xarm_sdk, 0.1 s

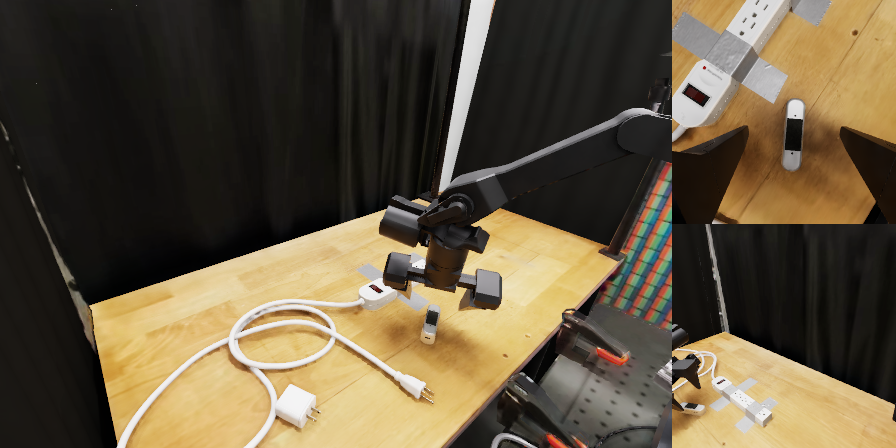R 394 72 65, 22 -33 -92, -84 -53 -1, 86. Camera 135 536 460, 69 -58 -44, -63 -77 3
arm.set_servo_cartesian([393.8, 72.1, 65.4, -179.7, -23.3, -57.8])
arm.set_gripper_position(850)

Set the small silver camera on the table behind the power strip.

arm.set_servo_cartesian([392.7, 73.9, 54.9, -180.8, -23.8, -59.8])
